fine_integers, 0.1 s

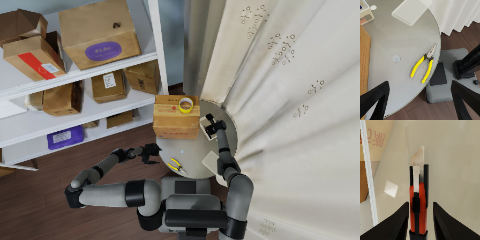R 480 -149 21, 5 40 -91, 45 -83 -34, 28. L 261 175 220, -10 -74 -67, -99 12 1, 73. Camera 75 49 1333, 35 0 -94, 1 -100 0
48021,-14940,2099,-26718,-6174,-1990,2784,26135,17454,21966,15990,-18073,7097,7311

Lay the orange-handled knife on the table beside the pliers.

48113,-14733,2012,-26768,-6147,-2072,2610,26131,17449,21975,15988,-18073,7101,7416
